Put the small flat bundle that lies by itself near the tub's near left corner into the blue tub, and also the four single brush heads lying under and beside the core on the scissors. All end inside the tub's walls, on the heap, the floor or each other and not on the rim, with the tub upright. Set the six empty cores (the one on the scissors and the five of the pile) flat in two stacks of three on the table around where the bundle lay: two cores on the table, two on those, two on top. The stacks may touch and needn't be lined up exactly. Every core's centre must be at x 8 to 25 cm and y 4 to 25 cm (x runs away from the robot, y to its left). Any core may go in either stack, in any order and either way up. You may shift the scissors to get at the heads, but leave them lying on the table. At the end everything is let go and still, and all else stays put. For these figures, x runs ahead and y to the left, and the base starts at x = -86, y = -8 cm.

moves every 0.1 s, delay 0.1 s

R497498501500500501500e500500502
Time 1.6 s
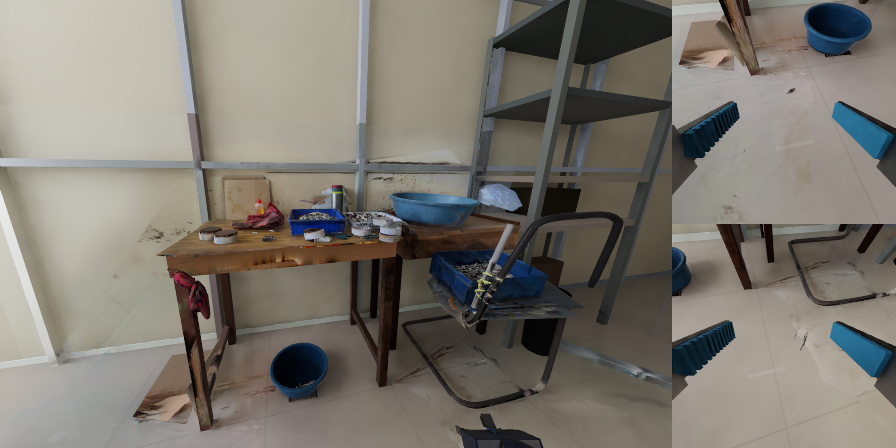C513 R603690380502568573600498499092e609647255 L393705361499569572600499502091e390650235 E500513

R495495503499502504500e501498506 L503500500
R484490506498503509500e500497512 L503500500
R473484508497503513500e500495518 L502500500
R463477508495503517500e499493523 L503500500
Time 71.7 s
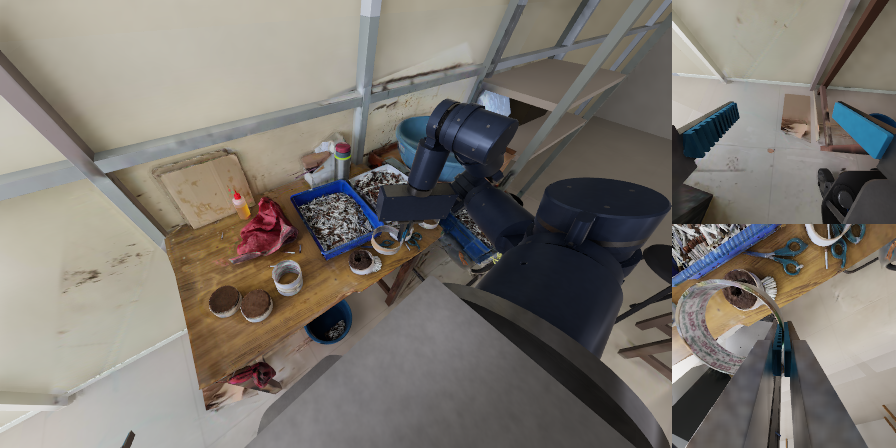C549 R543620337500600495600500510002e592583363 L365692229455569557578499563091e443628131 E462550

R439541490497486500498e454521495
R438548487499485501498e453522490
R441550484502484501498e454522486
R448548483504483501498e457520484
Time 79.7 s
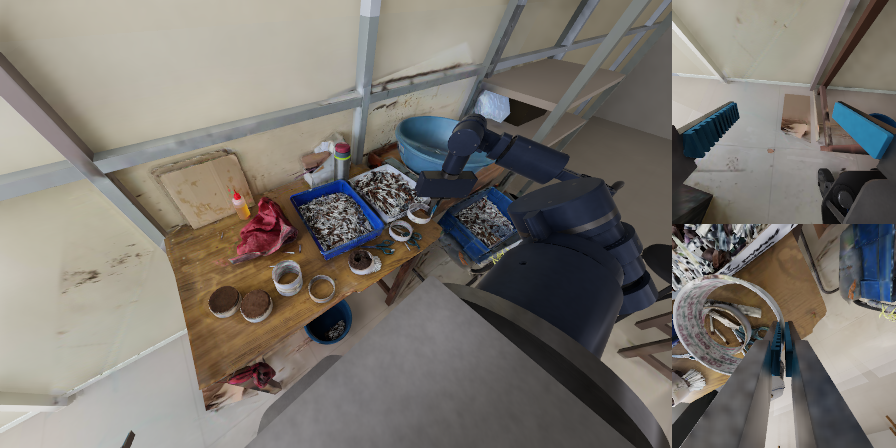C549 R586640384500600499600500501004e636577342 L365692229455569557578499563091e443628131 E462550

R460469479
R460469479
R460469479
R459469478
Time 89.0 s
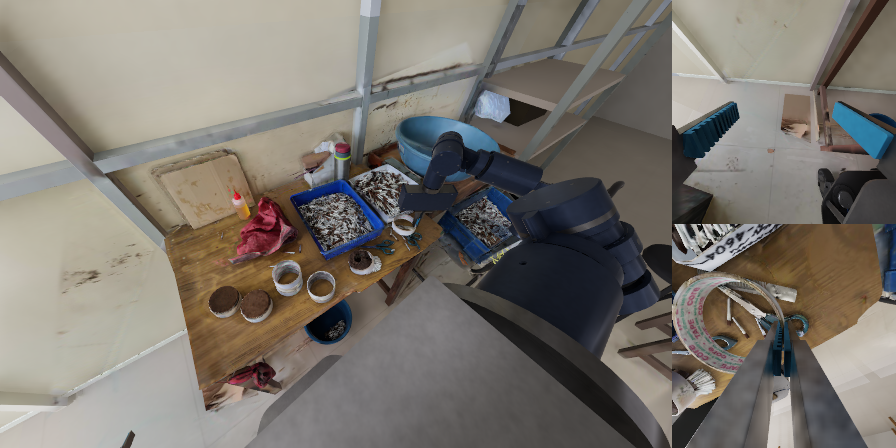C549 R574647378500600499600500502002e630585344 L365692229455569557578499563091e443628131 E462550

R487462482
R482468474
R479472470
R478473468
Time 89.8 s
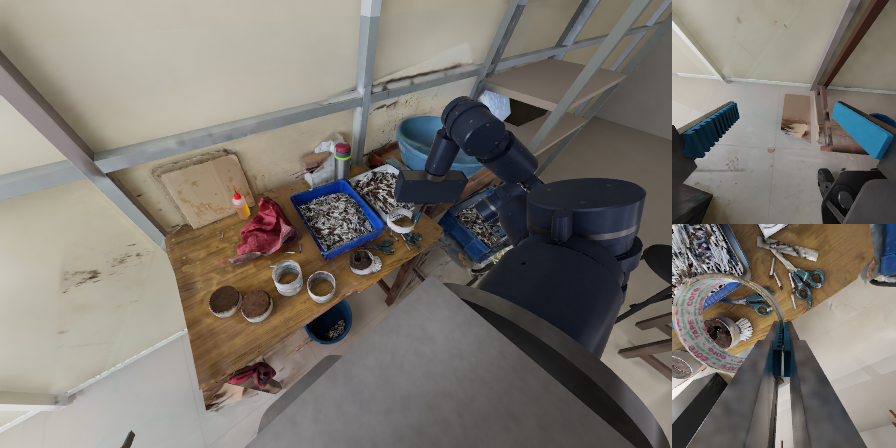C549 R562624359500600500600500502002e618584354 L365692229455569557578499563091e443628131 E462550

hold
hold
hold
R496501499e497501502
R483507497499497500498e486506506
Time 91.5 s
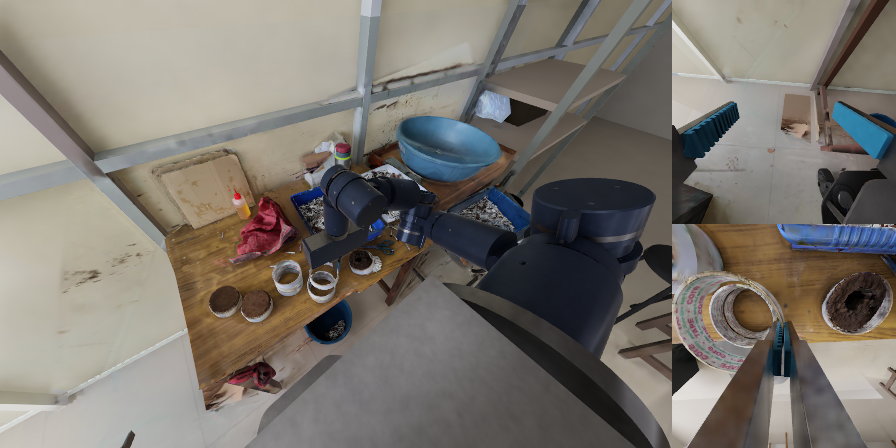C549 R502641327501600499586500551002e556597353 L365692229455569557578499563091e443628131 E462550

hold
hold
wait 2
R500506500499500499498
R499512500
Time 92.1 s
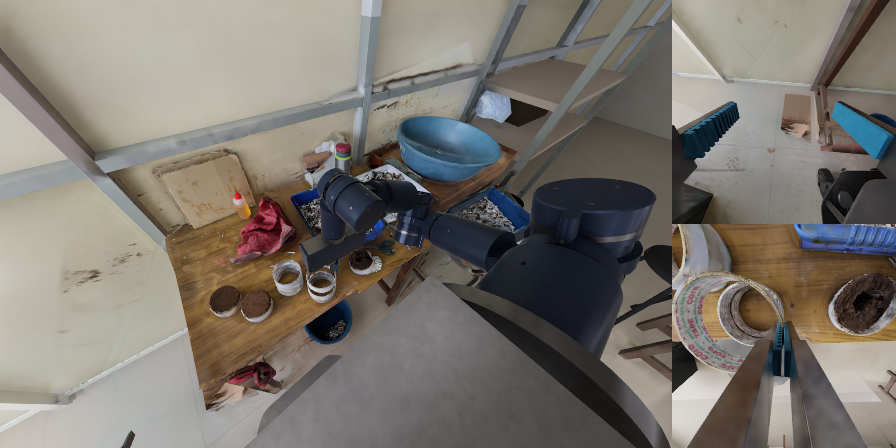C549 R501641326500600500585500552002e554597352 L365692229455569557578499563091e443628131 E462550

R499514500499500499498
R500512500
R500511500
R500508500e503510494
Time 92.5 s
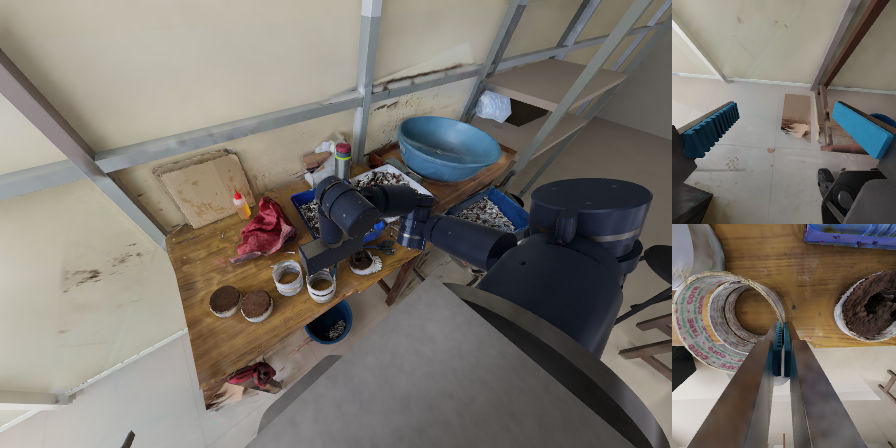C549 R500646326501600499585500552002e555599351 L365692229455569557578499563091e443628131 E462550

R501504500e501509494
R500502499499500500526
R500500500500500500526
R500500500500500500513
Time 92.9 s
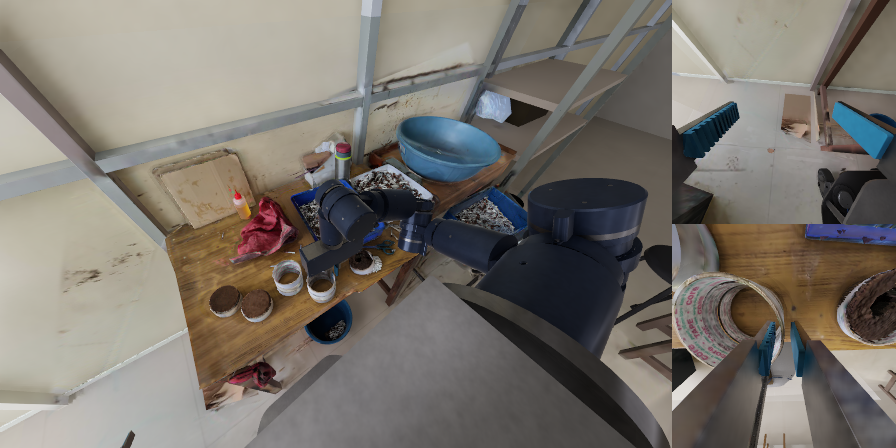C549 R501648326501600499585500552021e556601350 L365692229455569557578499563091e443628131 E462550

hold
hold
hold
R503486502500500500540
R505473505500500500540
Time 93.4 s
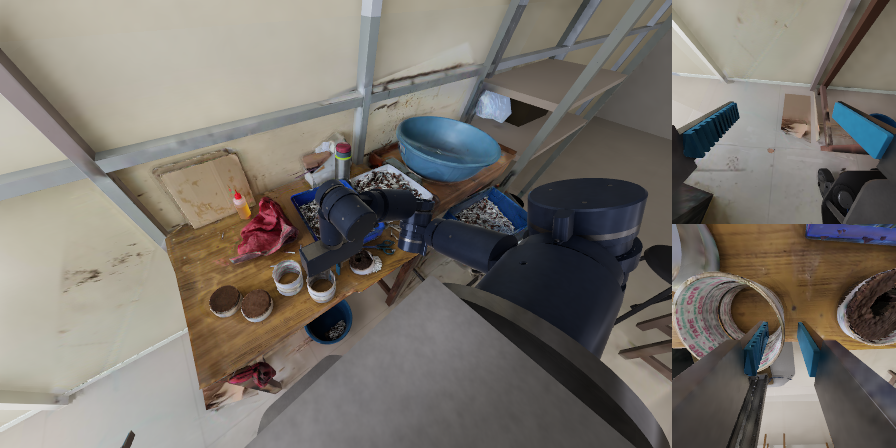C549 R501647326502600498585500552037e556601350 L365692229455569557578499563091e443628131 E462550

R517470516501500501536
R529471524501500501515
R534471528
R534471528
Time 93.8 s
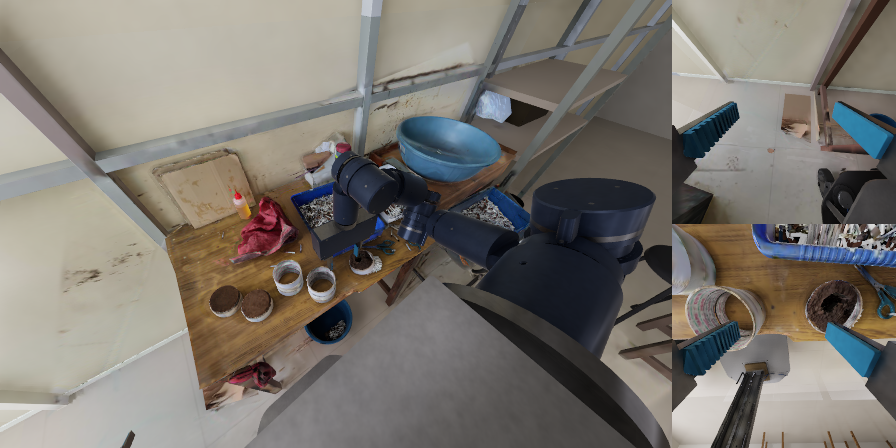C549 R509635333501600499585500552082e561596355 L365692229455569557578499563091e443628131 E462550

R534472528501500500500
R534472528e534475517
R519483516e523481511
R505495505
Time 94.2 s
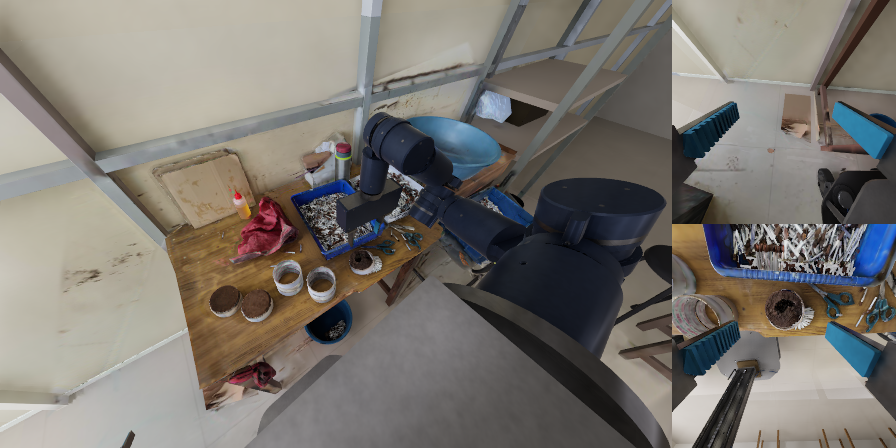C549 R523624344501600500585499552082e572589361 L365692229455569557578499563091e443628131 E462550

hold
hold
hold
R501503500499501501500e506503499
R506513501496502502500e519510496
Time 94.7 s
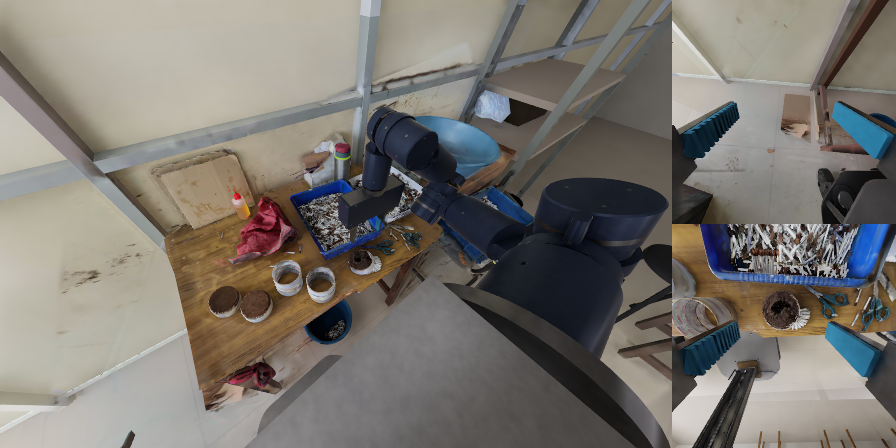C549 R523624345500600500586500552082e575588362 L365692229455569557578499563091e443628131 E462550

R514525503493503503500e537517492
R524534507491504504500e553519486
R534540513491505504500e566517480
R544543519494506503500e572510474
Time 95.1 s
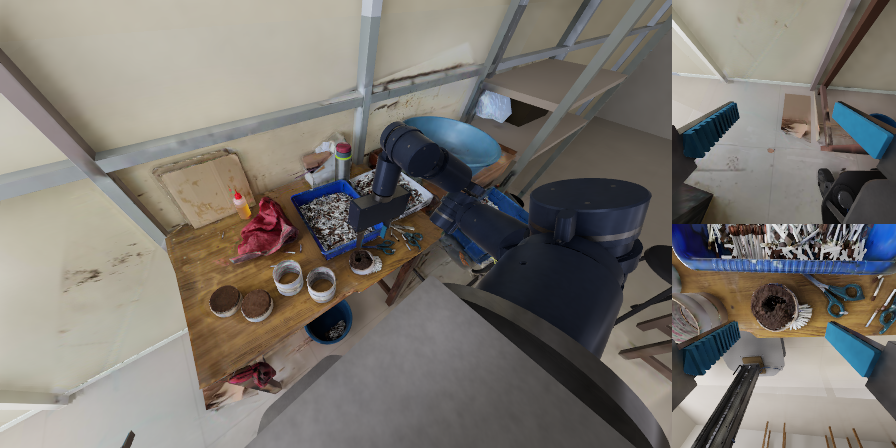C549 R530635347495599489587510549082e592594358 L365692229455569557578499563091e443628131 E462550

R555541524499506501500e574499470
R565536528503504499500e572488467
R570529531506501497500e565478468
R569521530508499496500e554471471
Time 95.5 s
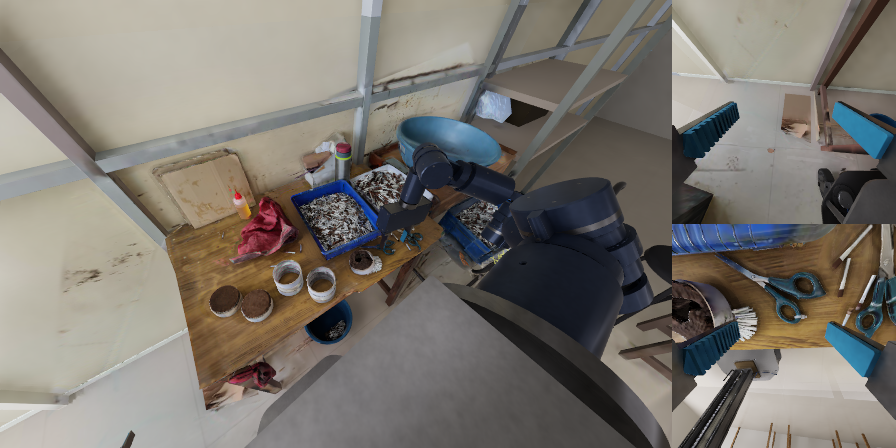C549 R554651358492599489589512545082e621593346 L365692229455569557578499563091e443628131 E462550

R562512526508497495500e542469477
R549505520506497494500e528473485
R529502512504498496500e514482492
R511500505e505493497
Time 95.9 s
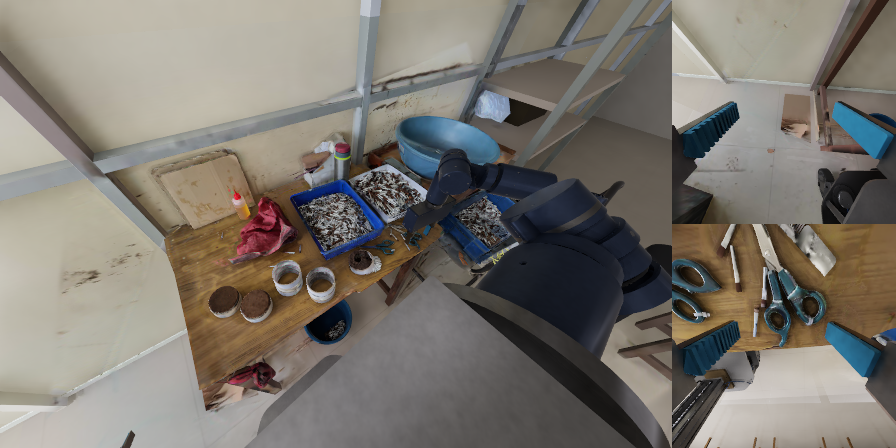C549 R576656368499600499587501549082e637583338 L365692229455569557578499563091e443628131 E462550

R503500501
hold
hold
hold
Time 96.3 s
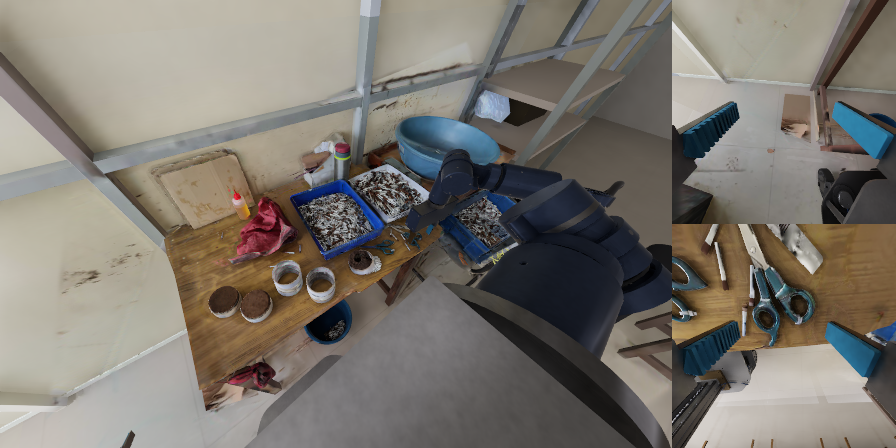C549 R578656369500600500587500549082e638581337 L365692229455569557578499563091e443628131 E462550

R499505502
R499511504
R498513504500499500500
R498513504
R498512503
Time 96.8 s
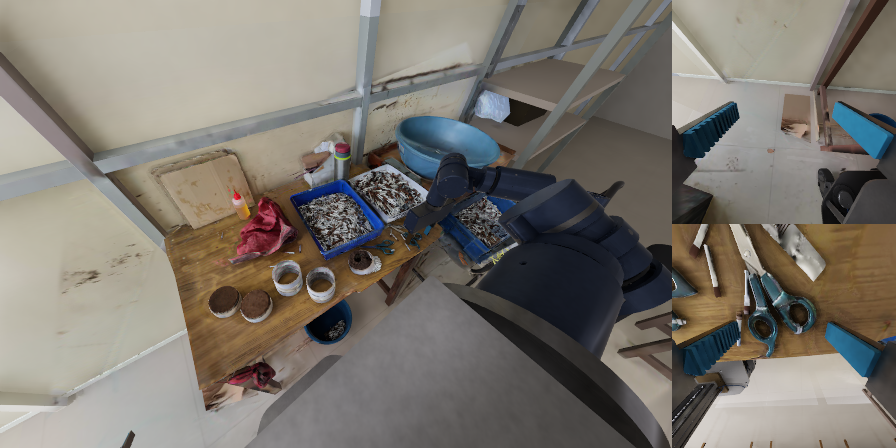C549 R577660371500600500587500550082e637583337 L365692229455569557578499563091e443628131 E462550

R499506501499499500471
R500501500499499500471
R501500500500500500487
R500501500500500500488
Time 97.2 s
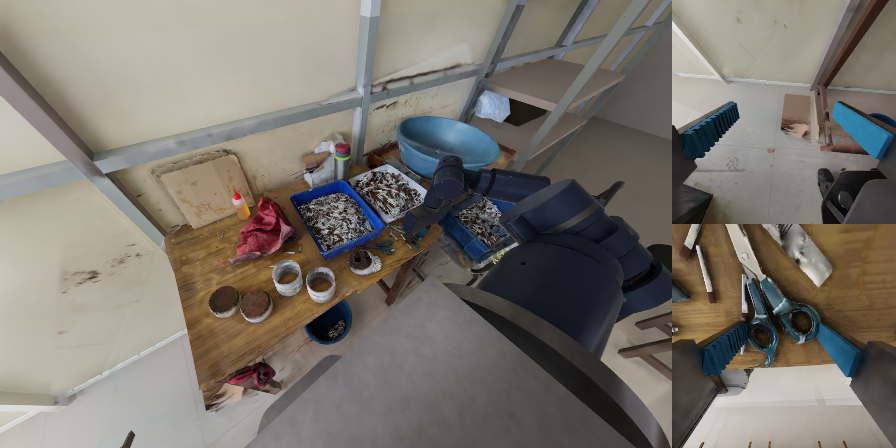C549 R576662372499600500586501551065e637584338 L365692229455569557578499563091e443628131 E462550

R500501500500500500488
R500500500500500500488
R506491499500502499490
R512482499500503499490
R514487502500506500490
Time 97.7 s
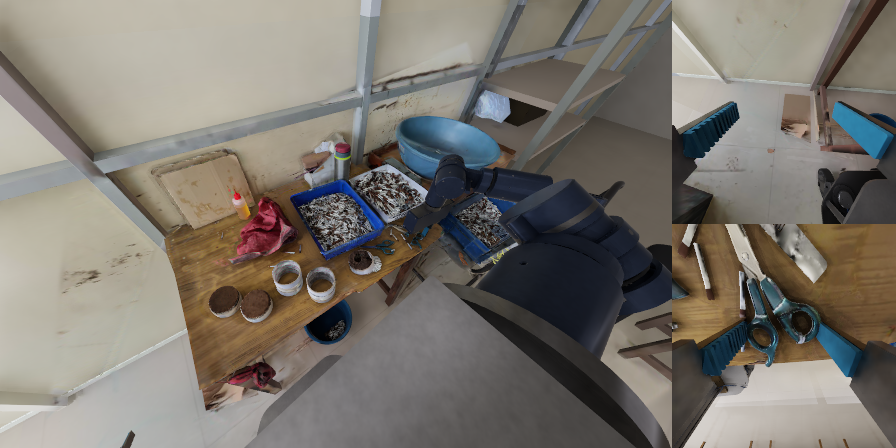C549 R578660371500600500587500549065e638583337 L365692229455569557578499563091e443628131 E462550

R514496504500509500490
R514500505500509500490
R512500504500508500490
R512500504500508500490
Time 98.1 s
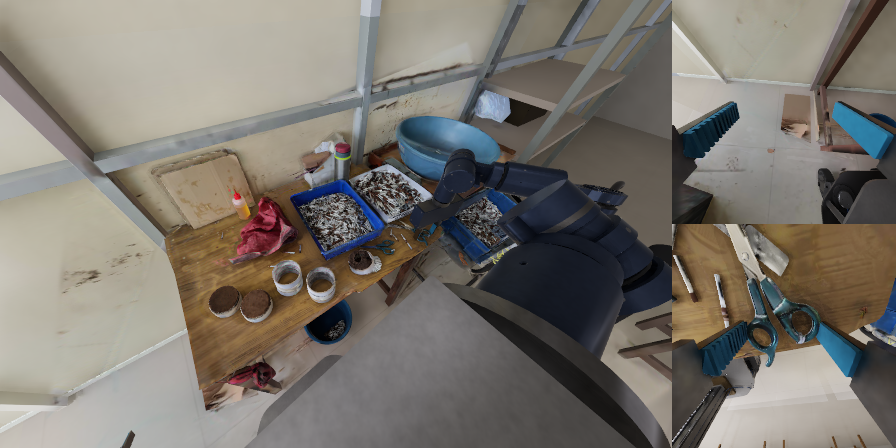C549 R584658373500600500592500539065e641578335 L365692229455569557578499563091e443628131 E462550

R513500505500509500490
R514500505500509500490
R513500504500508500490
R510505504500506500490
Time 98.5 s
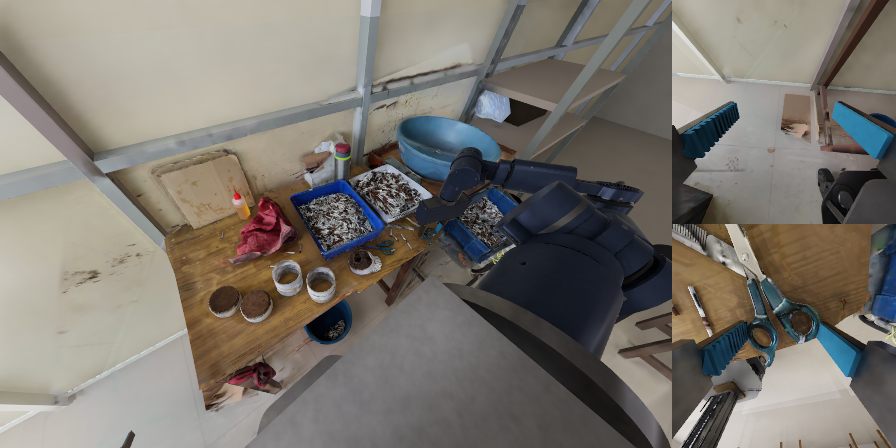C549 R589658375500600500596500527065e643575334 L365692229455569557578499563091e443628131 E462550

R507510505500504500490
R506511505500503500490
R504508503
R501506500
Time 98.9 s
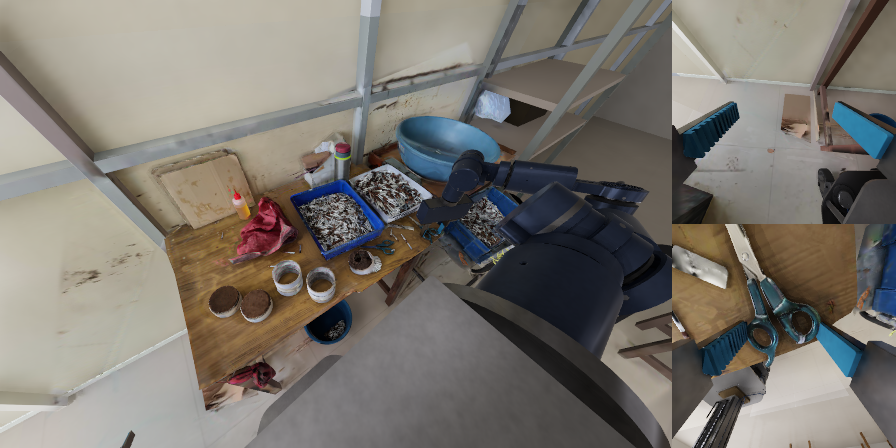C549 R592661377499600500598501521065e644574333 L365692229455569557578499563091e443628131 E462550

R500503500500500500514
R500500500500501500512
hold
hold
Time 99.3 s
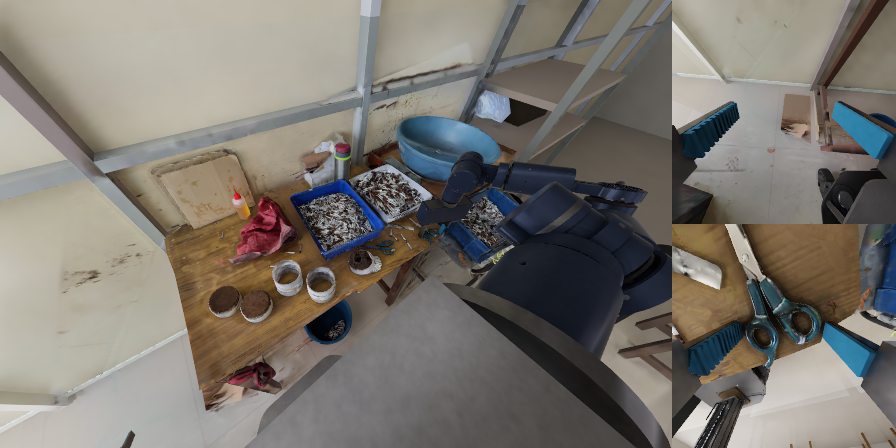C549 R592662377499600500598501521077e644575333 L365692229455569557578499563091e443628131 E462550

hold
hold
R497485497500499500460
R495470494500498500460
R486463485500495500460
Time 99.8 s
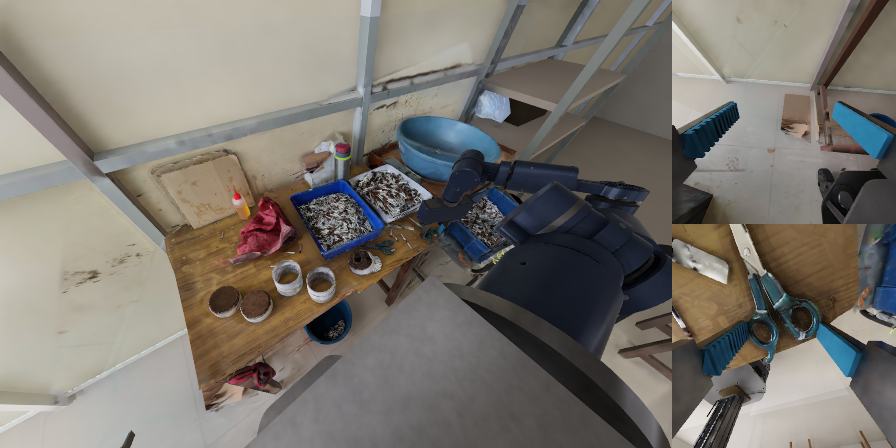C549 R591659376500600500598500522065e644574333 L365692229455569557578499563091e443628131 E462550

R477461476500492500460
R474460473500490500460
R474460473500490500490
R484477485500494500490
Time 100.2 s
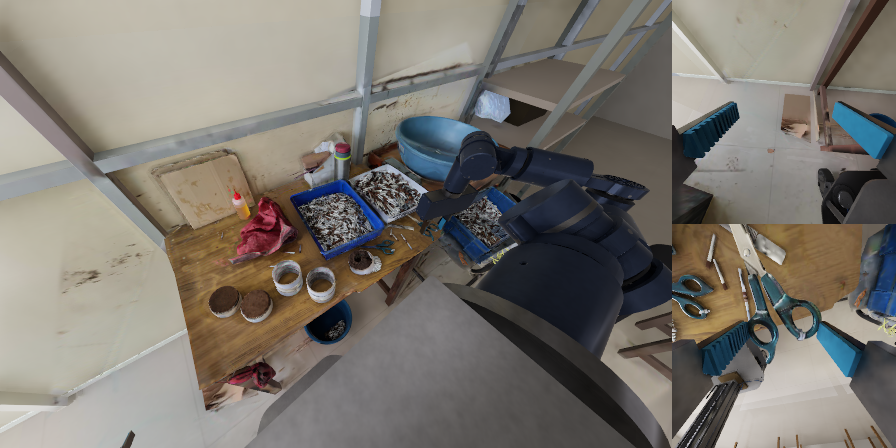C549 R582642366500600499594500533065e643573335 L365692229455569557578499563091e443628131 E462550

R495494497
hold
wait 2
R503504503500502500490
R506508506
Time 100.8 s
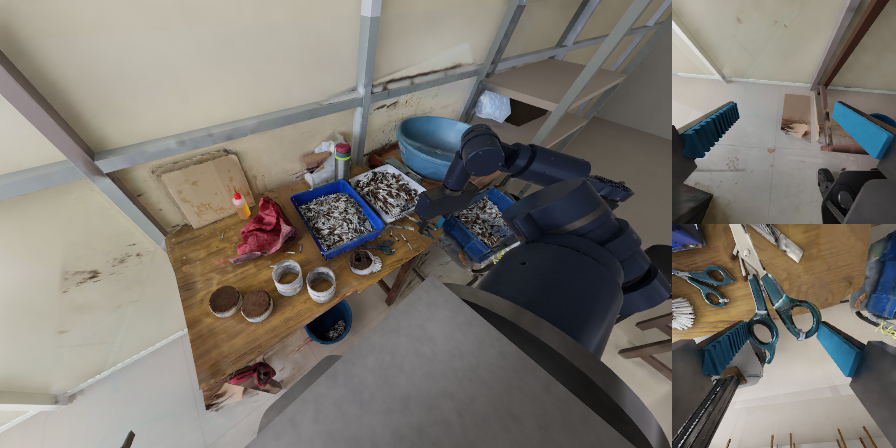C549 R580639364500600499593500536065e641574337 L365692229455569557578499563091e443628131 E462550

R508509507500503500490
R508509507500503500490
R508509506500503500490
R508509506
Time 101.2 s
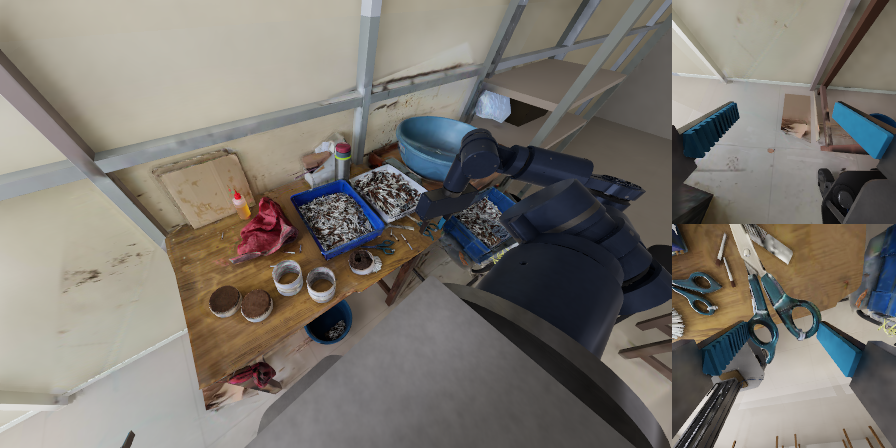C549 R583643366500600499595501532065e643573335 L365692229455569557578499563091e443628131 E462550

R508510507500502500490
R508510507500503500490
R508509507500503500490
R508509507500503500490
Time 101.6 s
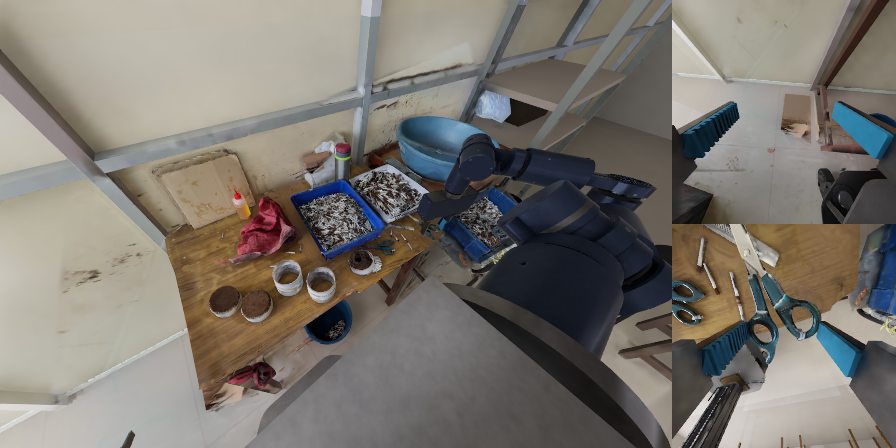C549 R586647369499600499596501528065e645571334 L365692229455569557578499563091e443628131 E462550

R508510507
R507510507500502500490
R506508505500503499490
R505509505
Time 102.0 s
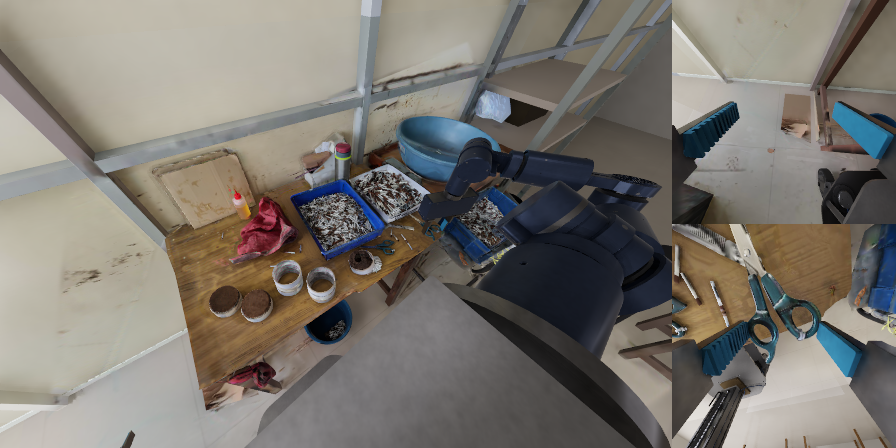C549 R589651372500600499597501524065e645570333 L365692229455569557578499563091e443628131 E462550

R504511506500501500490
R504511506500502501490
R505512505
R505512505500502500490
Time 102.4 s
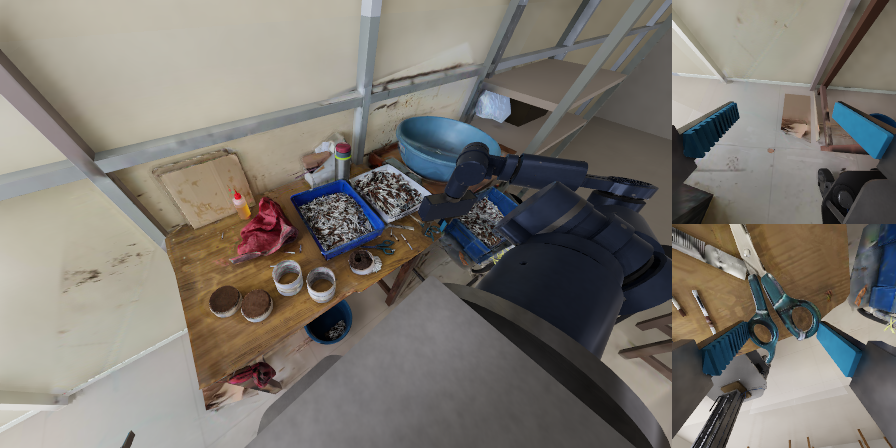C549 R591655375499600499598501522065e645571333 L365692229455569557578499563091e443628131 E462550

R504511505
R502511504
R500511502
R500507501
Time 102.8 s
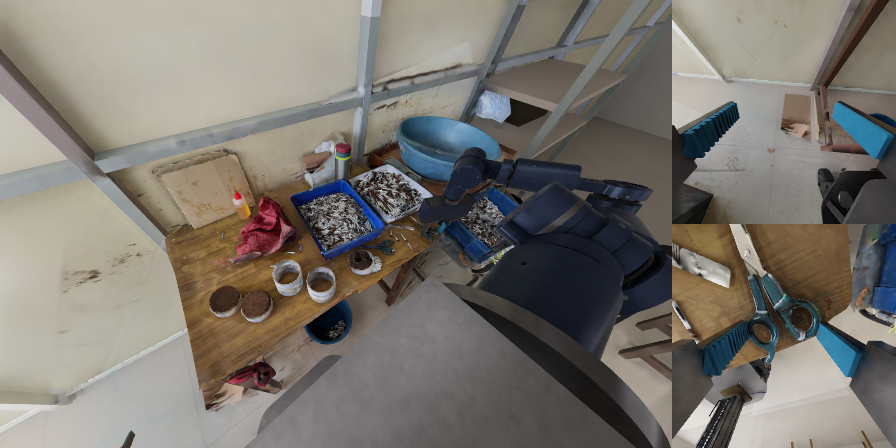C549 R592660377499600500598501520065e645573333 L365692229455569557578499563091e443628131 E462550

R500504500
R500502500500500500519
R500501500500500500519
R500500500500500500513
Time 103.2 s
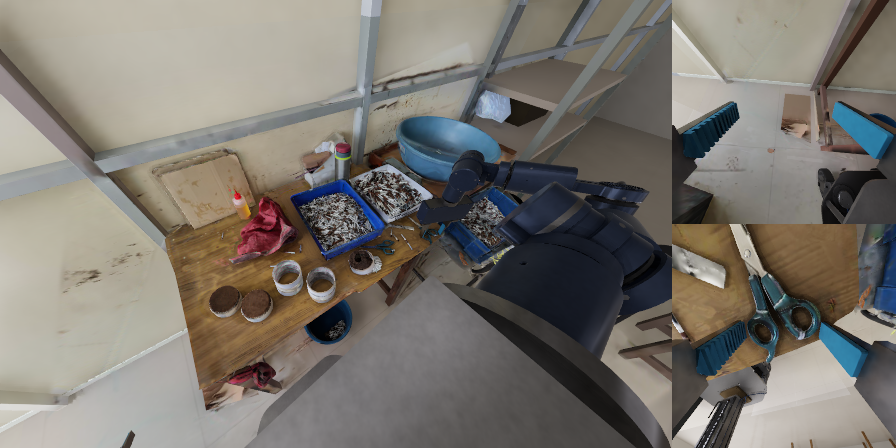C549 R592661377499600500598501520077e644574333 L365692229455569557578499563091e443628131 E462550

hold
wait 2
R498485499
R497470497500499500500
R486463486501495500460
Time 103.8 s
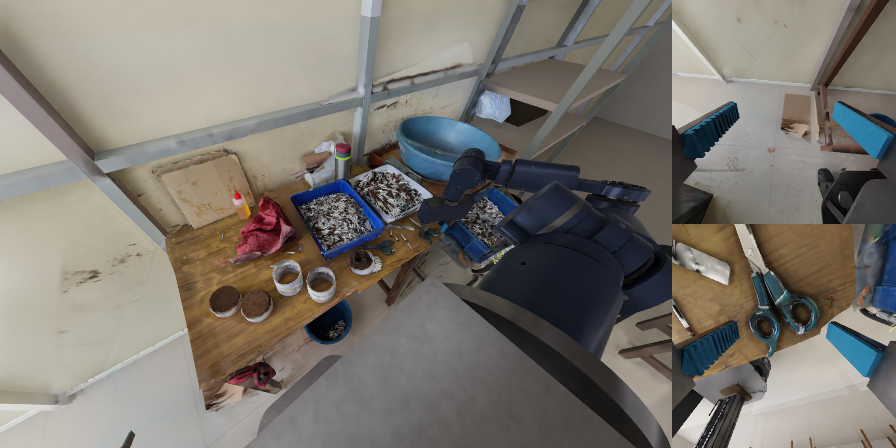C549 R592658376500600499598501521084e644573333 L365692229455569557578499563091e443628131 E462550

R476462475501491500460
R473462472500489500460
R472462472500490500470
R483478485500494500484
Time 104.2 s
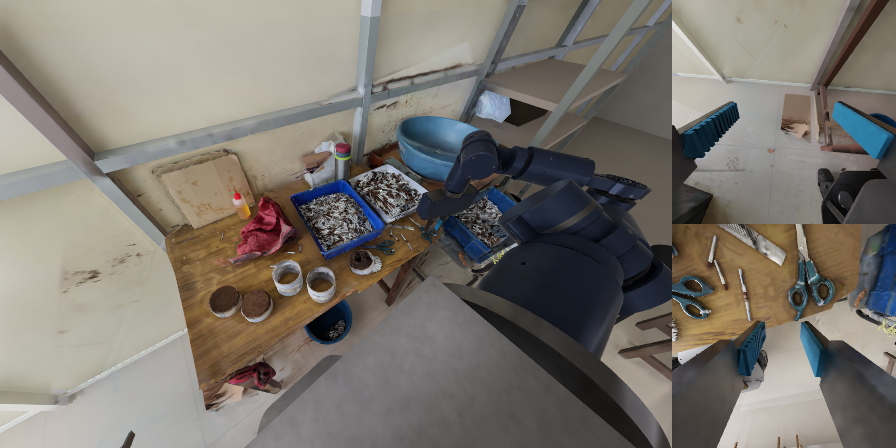C549 R583642366500600500595500533028e643572335 L365692229455569557578499563091e443628131 E462550

R495494498500498500495
hold
hold
hold
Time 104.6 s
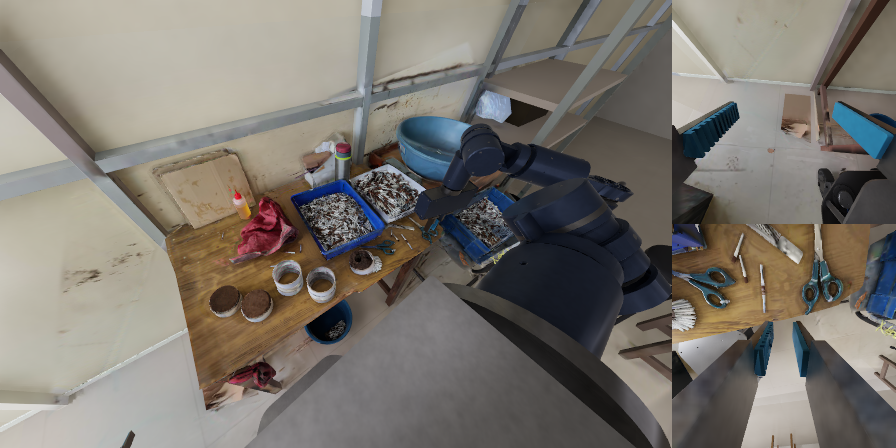C549 R580638364500600500593500536019e640576337 L365692229455569557578499563091e443628131 E462550

R497504504500504500500e497504502
R487513515500514501500e487517509
R474523527500524502500e472531518
R463528533499529501500e459537524
R458526532499529500500e452534526
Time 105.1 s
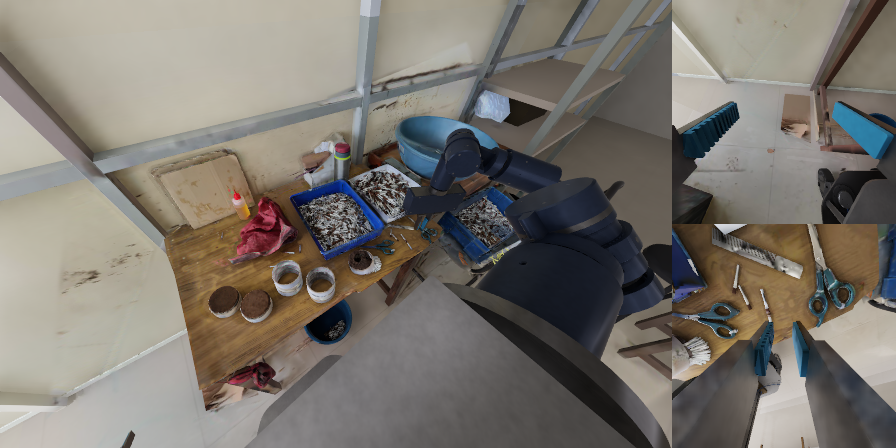C549 R572645371499600499600501509018e633583342 L365692229455569557578499563091e443628131 E462550

R461519526501523499500e455525522
R473510516501513499500e470514514
R488503506500505500500e487504506
R498500501
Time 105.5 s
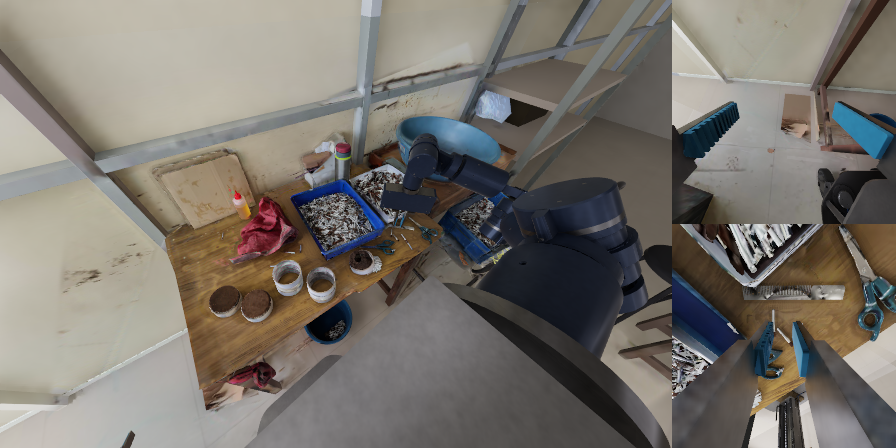C549 R559652380500600500598500481018e618593349 L365692229455569557578499563091e443628131 E462550

hold
hold
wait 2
R498506501500499500505
R496512501500499500505
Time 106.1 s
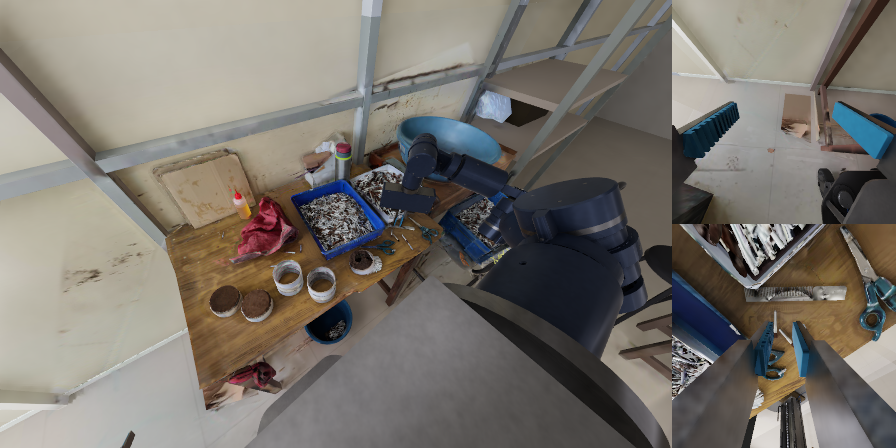C549 R559652381500600500598500480020e617593349 L365692229455569557578499563091e443628131 E462550

R496513501
R496513501
R498509500
R499509500
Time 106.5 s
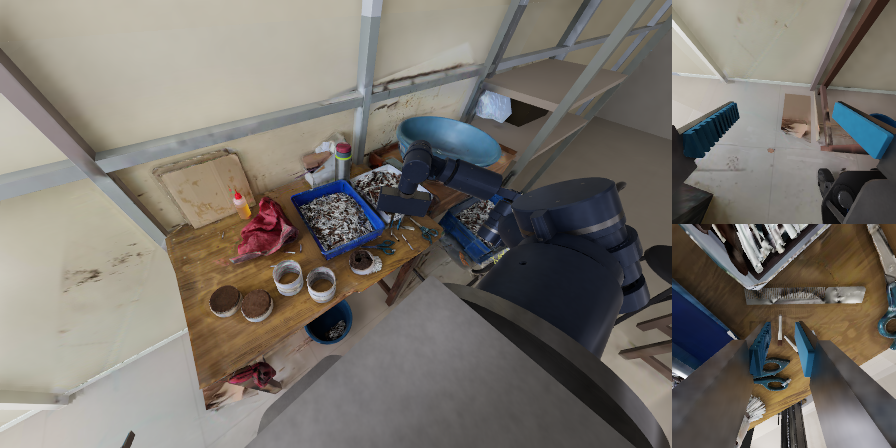C549 R557657381499600500598501481023e616594349 L365692229455569557578499563091e443628131 E462550

R498512501
R498514500
R499509500
R500504500
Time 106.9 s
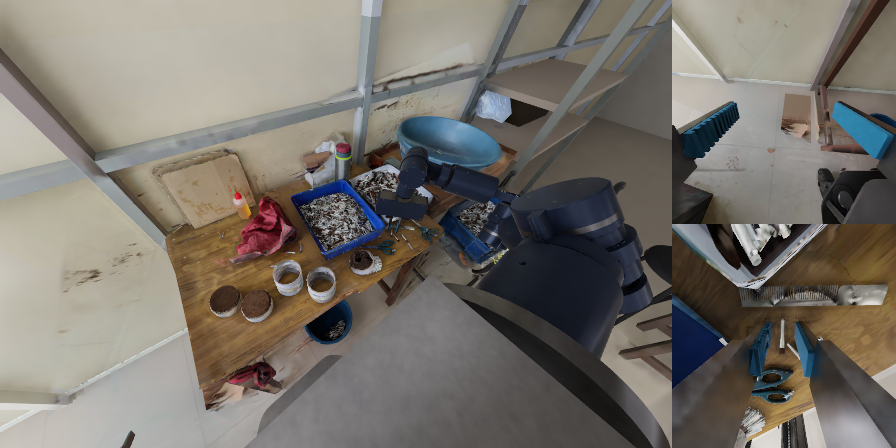C549 R556662381499600500598501481023e616596348 L365692229455569557578499563091e443628131 E462550

R500503500
R500502500500499500477
R500500500500499500477
R501501499500499499492
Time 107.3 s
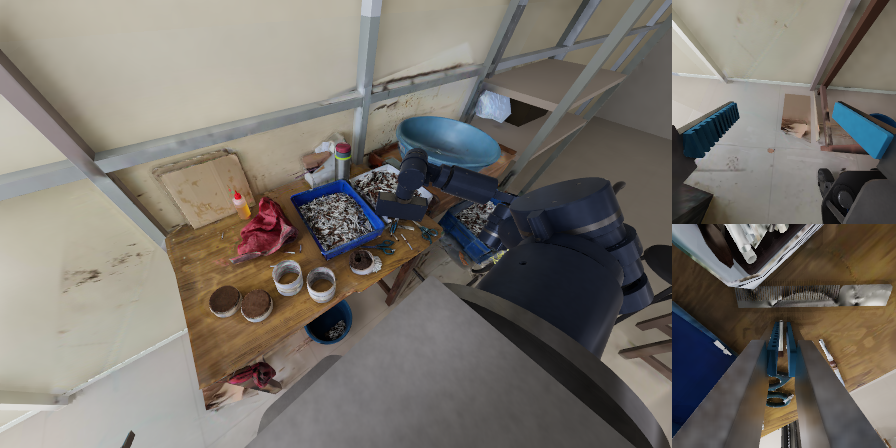C549 R556663381499600500598501481005e616596348 L365692229455569557578499563091e443628131 E462550

hold
hold
hold
R500484500
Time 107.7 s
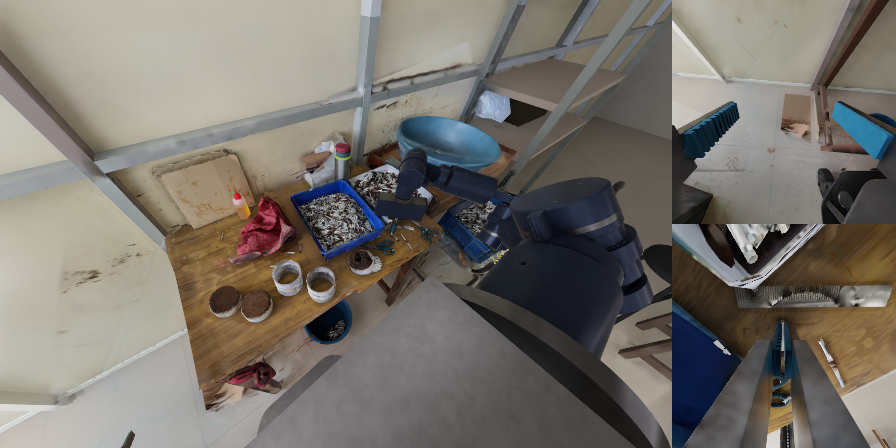C549 R556663381500600500598500482003e615596349 L365692229455569557578499563091e443628131 E462550

R500468500
R500454501
R499447500
R481453499
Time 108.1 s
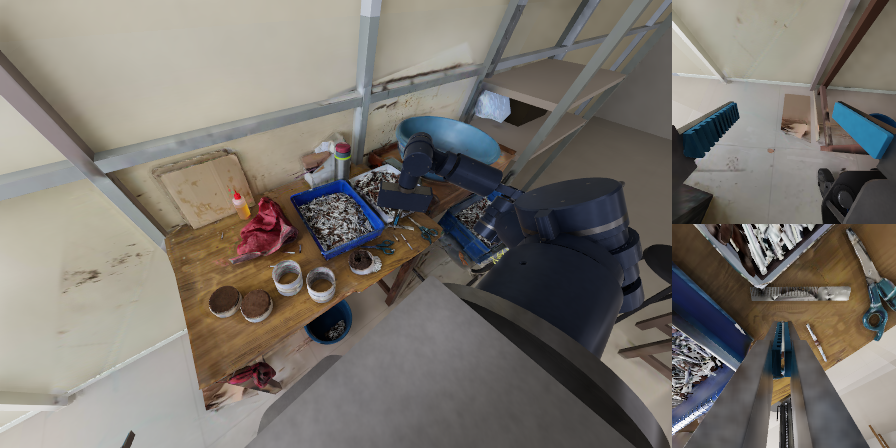C549 R557649381501600500598499482003e613593352 L365692229455569557578499563091e443628131 E462550

R464461498
R475478499
R493494500
hold
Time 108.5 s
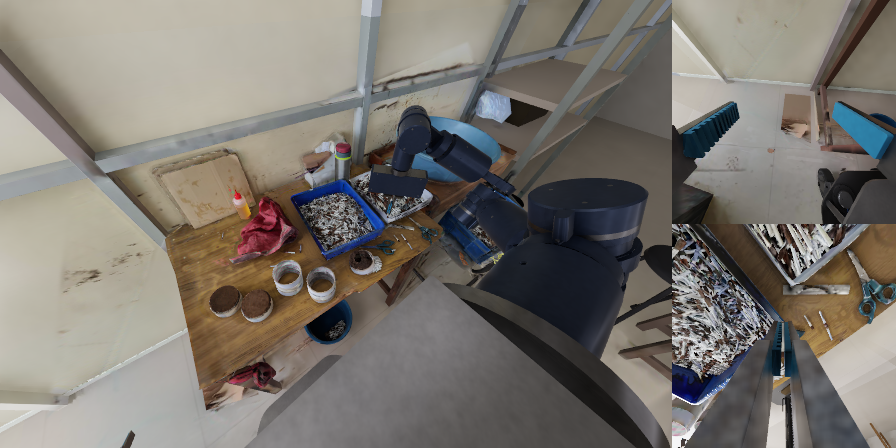C549 R547636381500600500598500482003e603590358 L365692229455569557578499563091e443628131 E462550

hold
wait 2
R496504500
R492508500
R490509499
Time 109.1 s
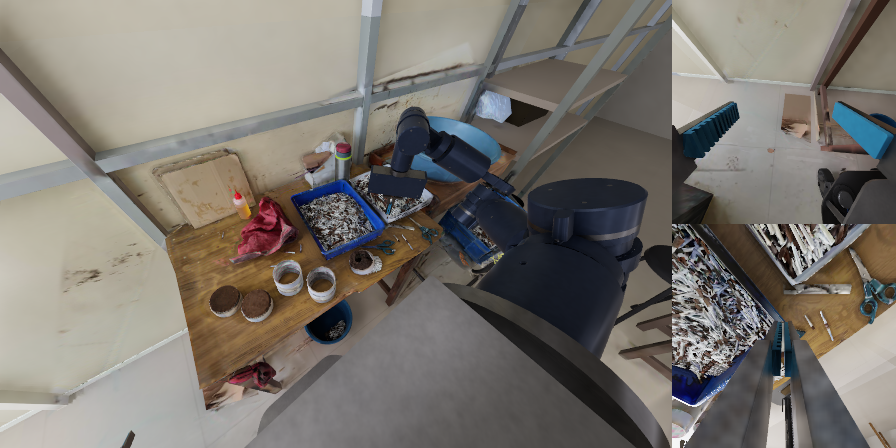C549 R547637380500600500598500482003e603590358 L365692229455569557578499563091e443628131 E462550

R491508499
R491508499
R490509499
R490510499
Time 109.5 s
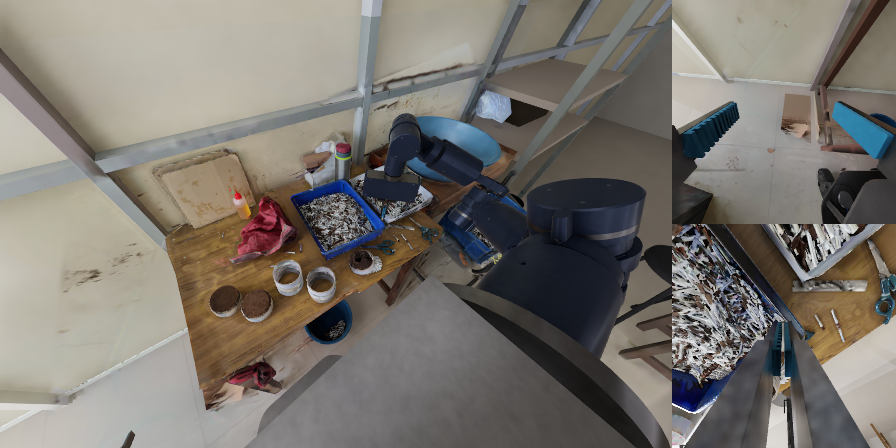C549 R543640380500600500598500482003e600592358 L365692229455569557578499563091e443628131 E462550

R489510499
R489510499
R490510499
R494506500e493508498
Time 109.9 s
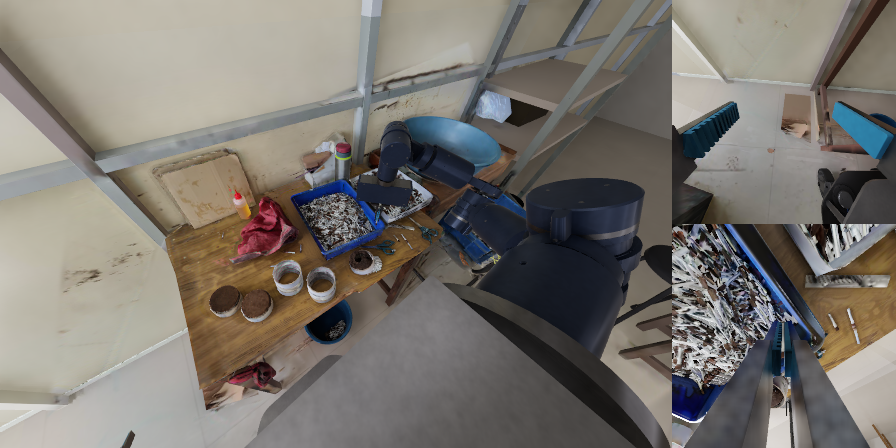C549 R538645380500600500598500482003e597593357 L365692229455569557578499563091e443628131 E462550

R494506500e492508497
R491508499
R490509499
R489510499
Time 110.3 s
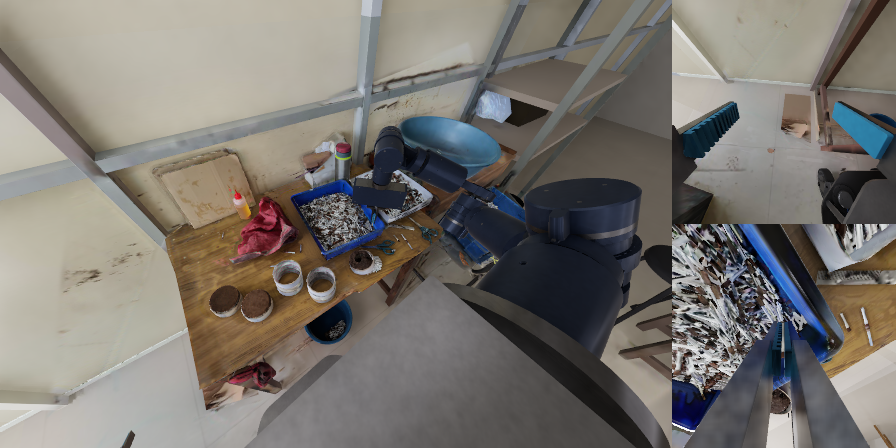C549 R535648379500600500598500482003e594596357 L365692229455569557578499563091e443628131 E462550

R489510499
R490509499
R494506499
R498502500500500500514
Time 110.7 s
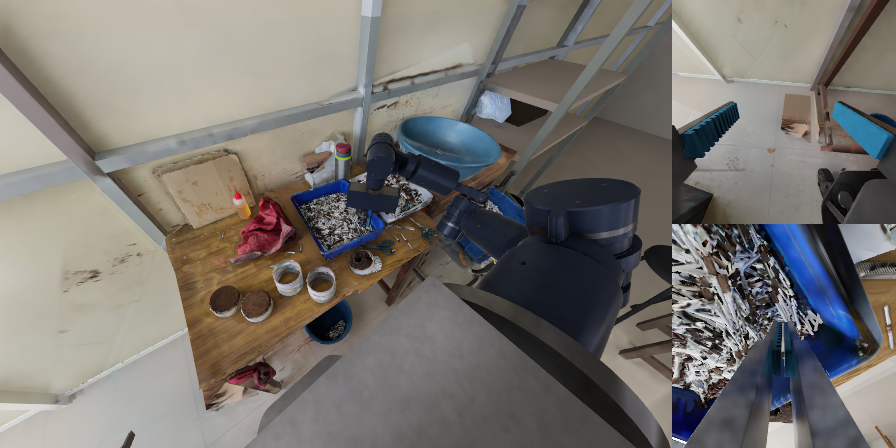C549 R531651379500600500598500482003e591597356 L365692229455569557578499563091e443628131 E462550

R500500500500500500514
R500500500500500500505
hold
hold
